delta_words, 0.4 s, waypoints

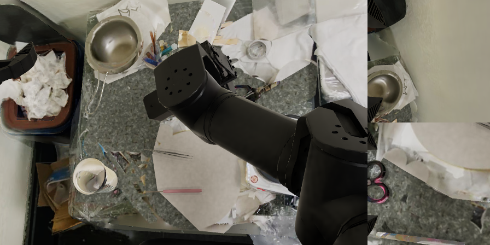R -110 842 263, 18 98 6, -34 0 94, 88. L -508 644 358, 26 58 77, 95 -1 -32, 94. Camera 859, -25 94 24, 97 26 0

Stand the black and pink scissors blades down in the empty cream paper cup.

R right 1 down 9 near 1 tipaway 0 close 1
